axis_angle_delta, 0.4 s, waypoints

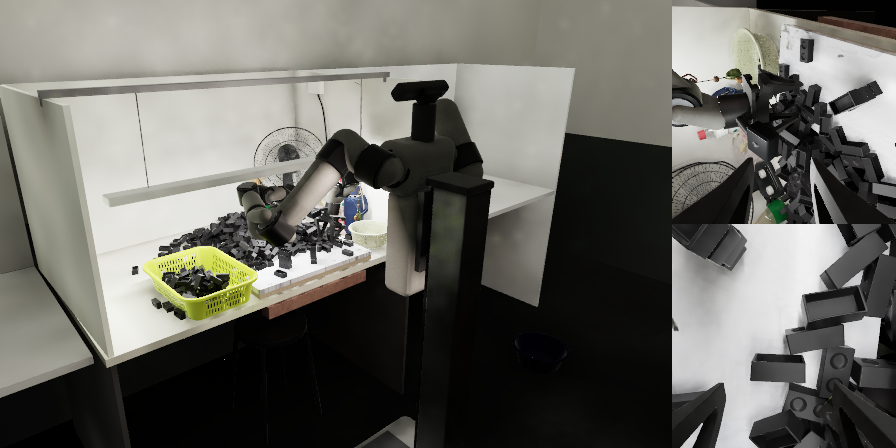R 528 -120 56, -1 25 -97, 100 2 0, 68. L 443 49 220, 12 -79 -61, -8 60 -79, 35. Camera -848 990 753, 72 -60 -34, -64 -77 0

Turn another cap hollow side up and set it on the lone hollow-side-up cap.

right position: 0.1 0.0 -0.4; rotation: 0.48 -0.73 0.49 0.3; gripper: 6.9
left position: 0.0 0.0 0.0; rotation: -0.55 -0.30 -0.78 0.3; gripper: 3.7
